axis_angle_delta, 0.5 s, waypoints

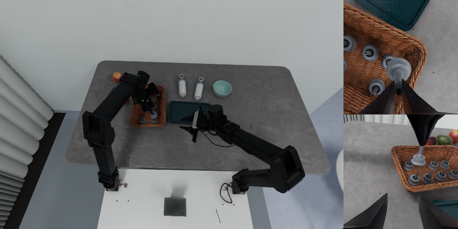R 257 -28 179, 26 87 -41, 96 -21 16, 34. L 348 137 160, 8 -29 -95, -87 -49 8, 6. Camera -185 22 953, 54 0 -84, 2 -100 1

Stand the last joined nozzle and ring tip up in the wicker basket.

right position: -0.8 -1.8 -0.2; rotation: -0.63 0.54 0.57 1.6; gripper: 3.4
left position: 6.5 5.6 -9.0; rotation: 0.27 0.16 0.95 41.5; gripper: 0.0
